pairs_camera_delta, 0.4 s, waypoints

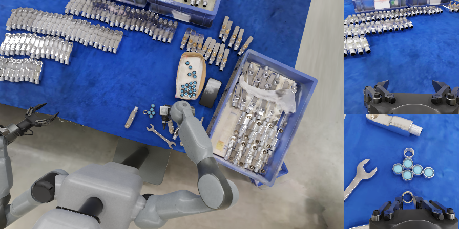R -66 -6 1040, -35 3 93, 3 -100 5, 23. L -665 -34 934, 51 -61 61, 80 60 -6, 89. Camera 1053, 0 -4 -100

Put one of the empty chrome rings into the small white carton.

R: position x=+1 y=-1 z=-8 rotation rx=+0.0 ry=+0.1 rz=+0.1 grip=-23
